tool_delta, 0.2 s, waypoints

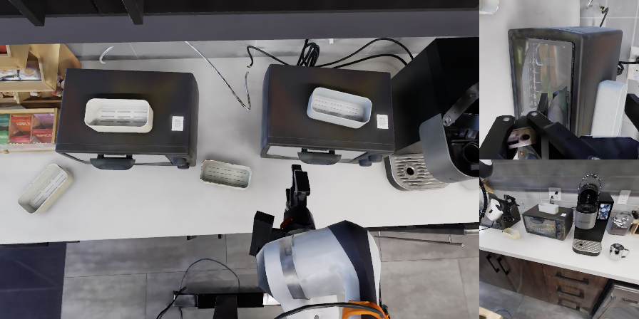R 150 710 109, 4 57 82, 3 -82 57, 81. Camera 963, 3 98 21, 100 -3 0

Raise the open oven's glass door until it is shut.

R500500503501500499499
